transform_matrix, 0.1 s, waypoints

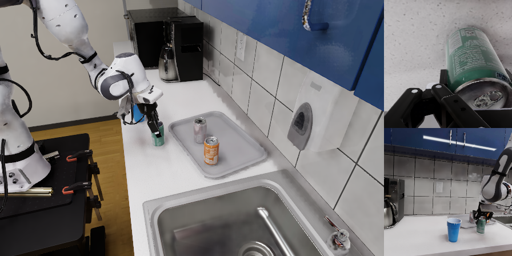R 509 22 68, 25 -5 -97, 19 98 0, 59. Camera 392 -842 676, 24 79 -57, 95 -30 -1
matrix: -0.948 0.192 0.252 0.509 0.187 0.981 -0.046 0.022 -0.256 0.004 -0.967 0.068; gripper: 0.059

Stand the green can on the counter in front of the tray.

matrix: -0.950 0.190 0.248 0.514 0.184 0.982 -0.046 0.021 -0.252 0.002 -0.968 0.068; gripper: 0.018
